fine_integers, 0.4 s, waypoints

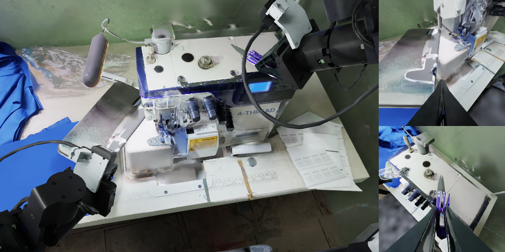R 336 -222 306, 54 39 -75, 68 -73 10, 20. L 259 81 98, 70 -53 -47, -59 -80 2, 0. Camera -16 11 709, 50 -15 -85, -17 -98 8
33557,-22189,30566,-25769,-10683,-10302,1961,25937,8055,9778,23245,-7516,13794,0

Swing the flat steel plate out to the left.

39273,-21479,29338,-26033,-11027,-9634,1530,26483,12930,9830,21720,-9872,12966,0
